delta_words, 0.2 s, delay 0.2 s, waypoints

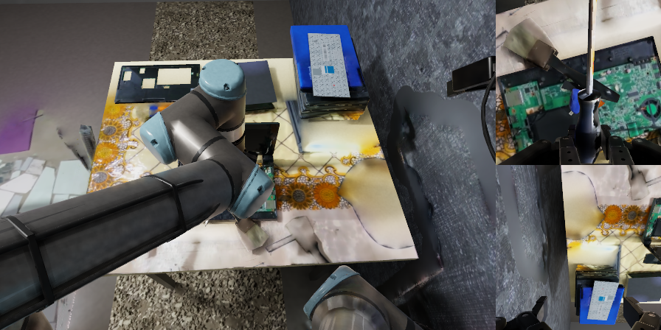R 351 333 319, 0 88 48, -100 2 -5, 87. L -33 673 358, 0 100 -2, -98 0 22, 32. Camera 753, 2 87 49, 100 -2 0

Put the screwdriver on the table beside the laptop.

L left 9 up 20 near 13 cw 14 close 31
